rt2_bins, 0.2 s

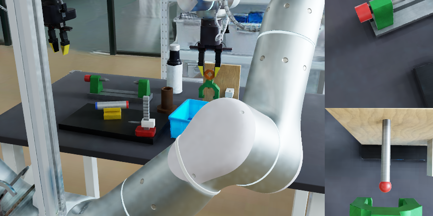R 709 -179 155, -1 -1 -100, 1 -100 1, 36. L 620 332 220, 8 -3 -100, -38 -93 0, 43. Camera -563 -394 560, 88 27 -39, 29 -96 -1

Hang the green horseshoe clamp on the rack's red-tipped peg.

0 127 129 128 128 128 128 255 128 128 128 128 128 128 122
